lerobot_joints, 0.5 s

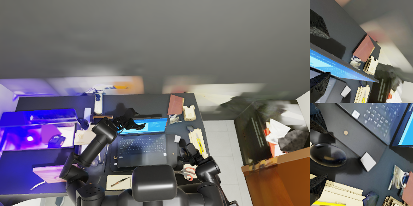R joints 23 -28 7 -123 -3 60 21, 304 -240 70, 40 24 -88, 51 -86 0, 86. L joints -32 39 -37 -107 28 54 -28, 516 64 250, 39 -62 -68, -85 -53 0, 74. Camera 57 -10 1467, 43 -1 -90, -3 -100 0
{"right_j1.pos": 23.0, "right_j2.pos": -28.3, "right_j3.pos": 6.9, "right_j4.pos": -123.3, "right_j5.pos": -3.2, "right_j6.pos": 59.9, "right_j7.pos": 21.3, "right_grip.pos": 91, "left_j1.pos": -32.3, "left_j2.pos": 38.5, "left_j3.pos": -37.5, "left_j4.pos": -107.4, "left_j5.pos": 27.7, "left_j6.pos": 54.1, "left_j7.pos": -28.3, "left_grip.pos": 78}

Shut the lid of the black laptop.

{"right_j1.pos": 23.0, "right_j2.pos": -28.3, "right_j3.pos": 6.9, "right_j4.pos": -123.3, "right_j5.pos": -3.2, "right_j6.pos": 59.9, "right_j7.pos": 21.3, "right_grip.pos": 91, "left_j1.pos": -32.2, "left_j2.pos": 38.4, "left_j3.pos": -37.6, "left_j4.pos": -107.3, "left_j5.pos": 27.6, "left_j6.pos": 54.0, "left_j7.pos": -28.4, "left_grip.pos": 79}
